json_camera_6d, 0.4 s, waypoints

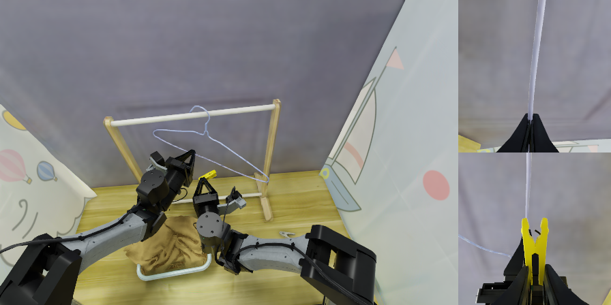R -74 90 696, -19 -76 62, 3 63 78, 14. L -120 5 751, 38 -72 58, 2 -62 -78, 3. Camera 839, -3 -64 -77
{"right": {"position": [-0.074, 0.090, 0.696], "rotation": [0.981, -0.171, 0.096, 0.033, 0.627, 0.779], "gripper": 0.014}, "left": {"position": [-0.120, 0.005, 0.751], "rotation": [-0.925, -0.308, 0.223, 0.018, -0.621, -0.783], "gripper": 0.003}}

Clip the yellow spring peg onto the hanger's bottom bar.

{"right": {"position": [-0.076, 0.080, 0.689], "rotation": [0.981, -0.159, 0.109, 0.012, 0.617, 0.787], "gripper": 0.000}, "left": {"position": [-0.120, 0.005, 0.751], "rotation": [-0.925, -0.308, 0.223, 0.018, -0.621, -0.783], "gripper": 0.000}}
